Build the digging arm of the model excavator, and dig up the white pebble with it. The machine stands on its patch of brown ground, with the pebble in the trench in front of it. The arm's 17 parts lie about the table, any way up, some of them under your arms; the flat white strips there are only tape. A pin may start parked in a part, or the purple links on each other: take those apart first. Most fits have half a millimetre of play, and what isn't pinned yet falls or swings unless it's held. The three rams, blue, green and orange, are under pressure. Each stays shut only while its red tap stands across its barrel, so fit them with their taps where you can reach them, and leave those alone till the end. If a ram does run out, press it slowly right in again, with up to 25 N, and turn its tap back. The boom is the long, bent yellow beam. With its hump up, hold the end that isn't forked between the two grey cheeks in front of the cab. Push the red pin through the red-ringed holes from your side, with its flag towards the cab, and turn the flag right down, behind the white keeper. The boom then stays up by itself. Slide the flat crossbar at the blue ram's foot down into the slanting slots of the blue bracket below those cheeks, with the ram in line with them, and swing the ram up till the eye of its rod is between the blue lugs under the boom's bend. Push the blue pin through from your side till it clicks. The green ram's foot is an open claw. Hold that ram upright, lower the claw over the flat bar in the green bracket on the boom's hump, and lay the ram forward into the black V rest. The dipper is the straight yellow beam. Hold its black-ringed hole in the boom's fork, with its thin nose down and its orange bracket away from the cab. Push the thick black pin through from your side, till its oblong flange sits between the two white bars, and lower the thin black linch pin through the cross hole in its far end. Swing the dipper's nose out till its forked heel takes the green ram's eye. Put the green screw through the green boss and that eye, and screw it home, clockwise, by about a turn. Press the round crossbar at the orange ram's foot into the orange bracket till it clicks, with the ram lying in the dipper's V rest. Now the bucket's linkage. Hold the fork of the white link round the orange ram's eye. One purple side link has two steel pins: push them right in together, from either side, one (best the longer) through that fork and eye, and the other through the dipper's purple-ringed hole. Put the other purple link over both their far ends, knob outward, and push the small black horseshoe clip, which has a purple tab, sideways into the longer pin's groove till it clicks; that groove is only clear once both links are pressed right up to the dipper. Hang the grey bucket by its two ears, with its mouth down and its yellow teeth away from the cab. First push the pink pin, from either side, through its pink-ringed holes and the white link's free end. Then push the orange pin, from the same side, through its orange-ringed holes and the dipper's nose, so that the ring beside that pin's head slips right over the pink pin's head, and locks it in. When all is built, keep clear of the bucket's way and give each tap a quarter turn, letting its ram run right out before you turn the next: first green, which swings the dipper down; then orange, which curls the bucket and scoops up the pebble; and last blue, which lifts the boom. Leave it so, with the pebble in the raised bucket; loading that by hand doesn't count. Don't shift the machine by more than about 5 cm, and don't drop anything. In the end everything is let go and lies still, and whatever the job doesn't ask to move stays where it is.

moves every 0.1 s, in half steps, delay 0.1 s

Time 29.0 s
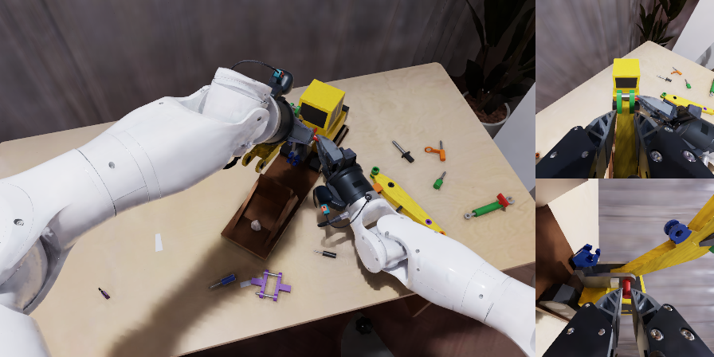C558 R524674381455501590501400501012e602643270 L508651372534576555586499449020e433587279

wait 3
R498500500486500507490
R498500500474500516490
R498500500469500519490
R498500500469498519490
R496500499469498517490
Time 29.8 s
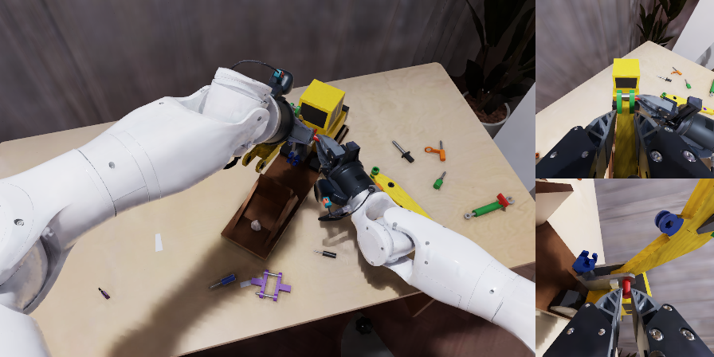C558 R524674381455512588512403520012e604641269 L508651372534576555586499449020e433587279

R496500499469500517490
R496498499469500519490
R496498499469498519490
R496498499469498519490
R496498499471500520490
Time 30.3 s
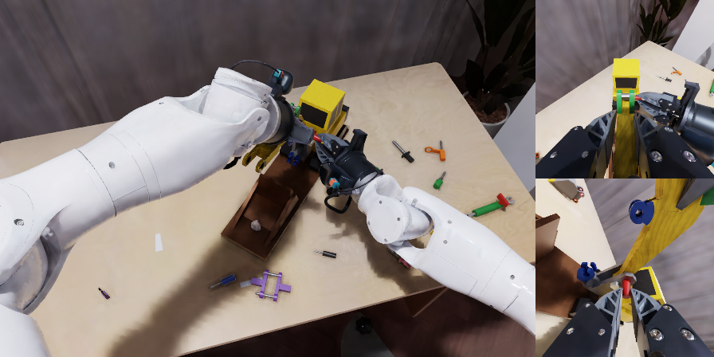C558 R524674381451529582528416547012e606639270 L508651372534576555586499449020e433587279

R496498499471500518490
R496498499469498517490
R496498499469498519490
R496498499471500520490
R496498499471500520490
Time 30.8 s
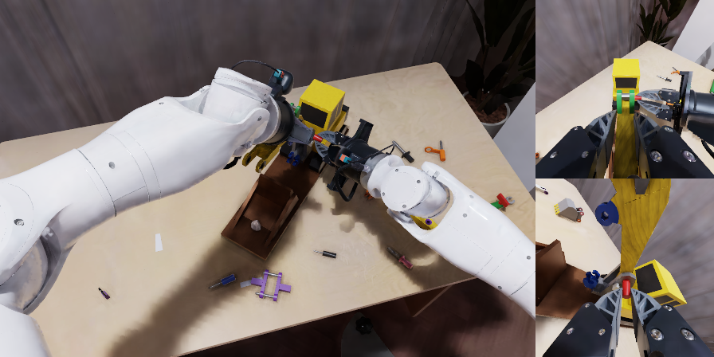C558 R524674381444543571541439568012e606638272 L508651372534576555586499449020e433587279

R496498499469500519490
R498498500469500517490
R498498500471500518490
R498498500471500520490
R498498500469500519490
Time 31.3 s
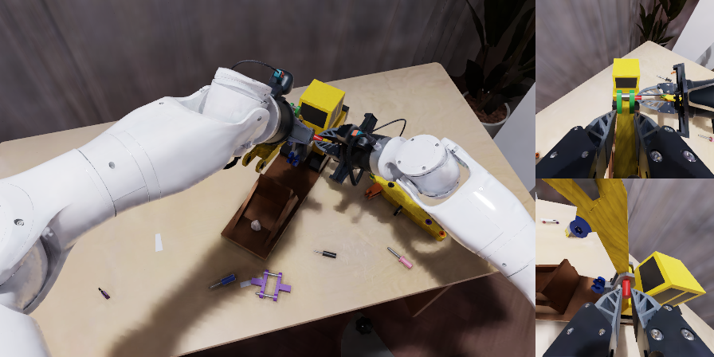C558 R524674381436551557550472582012e604637275 L508651372534576555586499449020e433587279

R498498501469500519490
R496498501471500520490
R496498499471500520490
R498498500469500519490
R498498501481500510490
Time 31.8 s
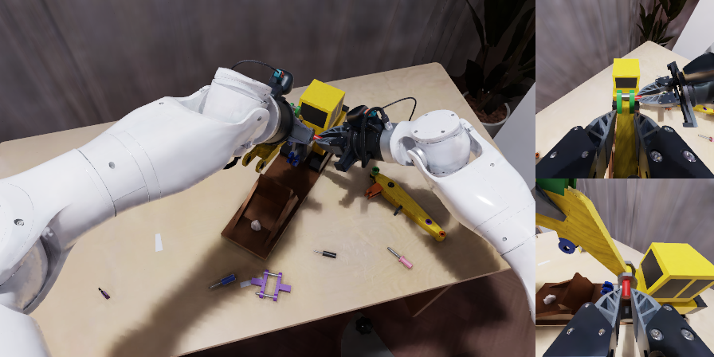C558 R523674380427553543552501586012e601637279 L508651372534576555586499449020e433587279

hold
R496498499
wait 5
R496498499501500502514
R496498499501500502514
R498500500500500500510
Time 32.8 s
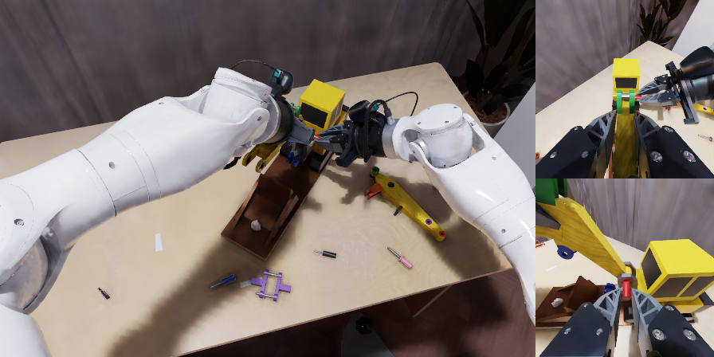C558 R523674380426553540552507585018e600636281 L508651372534576555586499449020e433587279

R504502501
R504502501
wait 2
L499502498
L499502498504500499490
L497504495
L497504495504502499490
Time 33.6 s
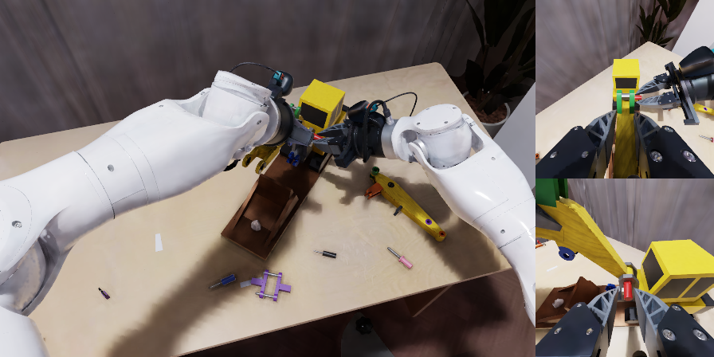C558 R523674380425553540552508585024e600636281 L508652371535575557586499449020e432588279

L497502495
hold
hold
hold
L499502498498500500514
L499502498498500500514
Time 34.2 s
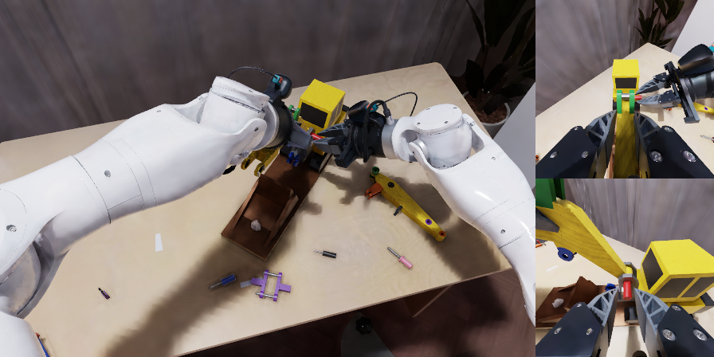C558 R523674380426553540552507585024e600636281 L508652371535574558585500448021e431588278

L498500500500498500511
L496502501
L496502501
L496502501
L496502501
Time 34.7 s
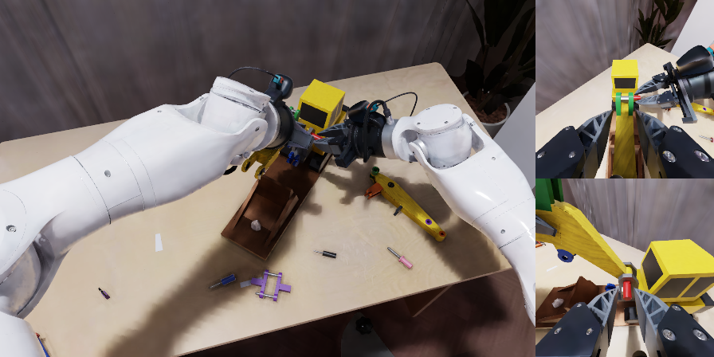C558 R523674380426553540552507585024e600636281 L508652371535574558586499448032e430587278

L487484487
L478464472
L464440461
L460430452
L462430444501500496500
L465434438502500492500
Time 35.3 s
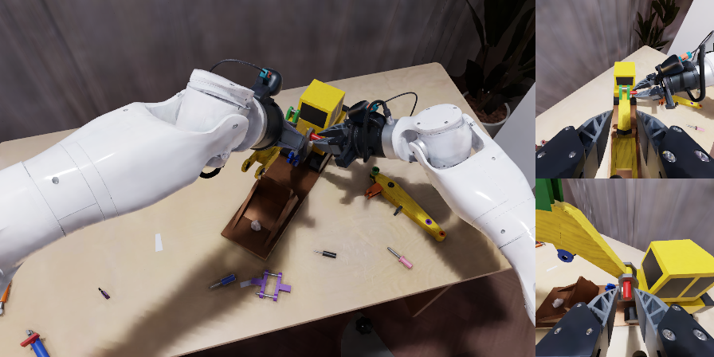C558 R523674380426553540552507585024e600636281 L503639360536574557585498448032e421583271

L470460437500498482500
L478482437499496471500
L472504434499494471500
L470508435500492475500e449538420
L463514440499490479500e455536420
